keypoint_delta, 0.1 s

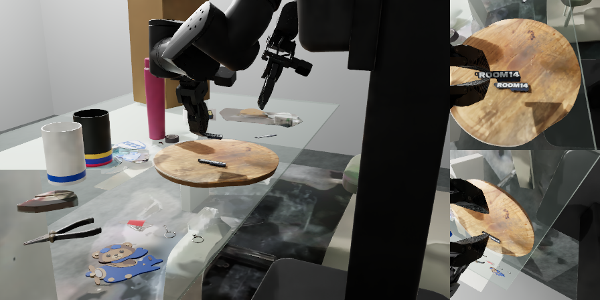R 124 333 1412, -28 71 -65, 16 -63 -76, 38. L -64 365 1211, 15 93 34, -36 37 -85, 13. Camera 481, 0 33 94, 100 -1 0

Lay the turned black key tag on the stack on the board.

R505506522509521543520536525 L499520539480505456472524437
